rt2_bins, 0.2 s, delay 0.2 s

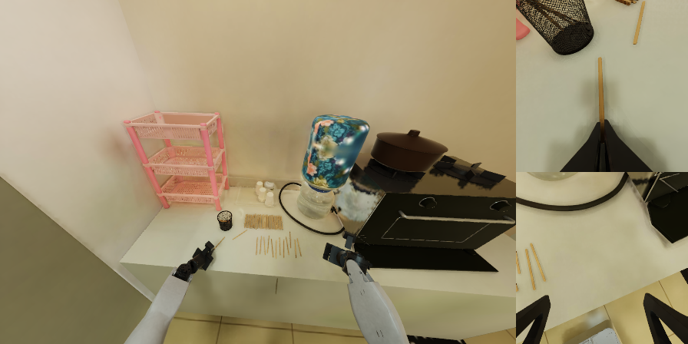R 481 -312 189, 55 -25 -79, -45 -89 -3, 89. L 588 307 12, 77 -34 -53, -54 -80 -27, 4. Base. Camera 154 59 853, 83 -1 -56, 0 -100 2

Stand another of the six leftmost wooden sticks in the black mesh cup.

0 128 128 128 128 128 128 3 129 128 150 146 132 123 255 128 128 128
